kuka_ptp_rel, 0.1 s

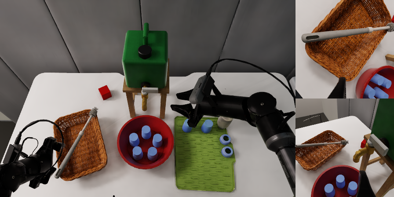R joints 5 82 -67 63 58 -85, 329 -85 356, 35 83 -44, 91 -41 -4, 39. L joints 10 39 -37 -10 60 -58, 184 287 244, 50 -7 -86, 81 -33 49, 74. Camera -6 -23 896, 54 4 -84, 5 -100 -2

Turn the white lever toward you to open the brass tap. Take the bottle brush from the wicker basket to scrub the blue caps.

R: PTP_REL {A1 0.27, A2 2.73, A3 -1.33, A4 1.53, A5 -0.32, A6 -2.49}
R: GRIP(31.3)
L: PTP_REL {A1 0.45, A2 1.40, A3 -0.44, A4 -0.66, A5 0.07, A6 -1.32}
L: GRIP(69.7)
